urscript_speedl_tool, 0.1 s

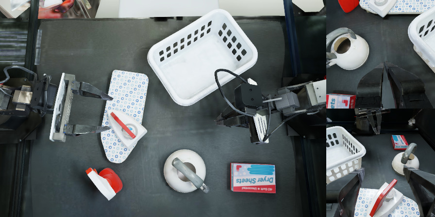R -134 568 98, 97 22 -9, -7 -7 -100, 61. L 140 633 86, -75 65 -14, -4 16 99, 0. Camera 773, -1 98 19, 100 1 0

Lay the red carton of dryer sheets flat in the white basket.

speedl(in_tool([0.000, 0.000, 0.000, 0.00, 0.00, 0.00]), a=5) # right
rq_move(0) # right
speedl(in_tool([-0.049, -0.052, -0.011, 0.08, -0.19, -0.08]), a=5) # left
rq_move(255) # left
